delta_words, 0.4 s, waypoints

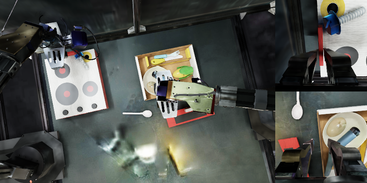R 86 680 34, 1 100 0, -12 0 99, 25. L -274 687 191, -1 100 1, 19 1 -98, 8. Camera 767, 0 100 7, 100 0 0

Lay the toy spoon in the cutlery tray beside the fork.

R left 77 down 44 near 62 tipaway 0 open 1 L right 3 down 3 near 1 tipaway 0 close 8
